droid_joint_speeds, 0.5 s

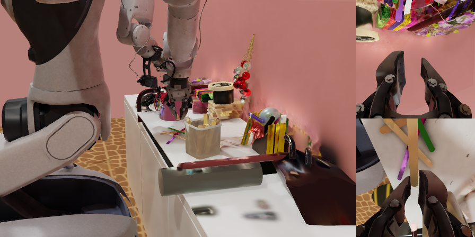R joints 3 -71 -42 -98 -2 0 42, 342 -29 80, 2 20 -98, 99 -17 -1, 9. L joints -22 -98 69 -121 40 -4 -67, 378 243 184, 63 45 -63, -57 82 1, 21. Camera 49 -1295 466, 22 93 -29, 97 -23 0

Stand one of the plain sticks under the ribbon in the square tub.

[0.28, 0.02, 0.08, -0.04, 0.02, -0.43, 0.39, 0.96, -0.13, 0.22, -0.12, 0.13, -0.23, -0.28, 0.33, 0.83]
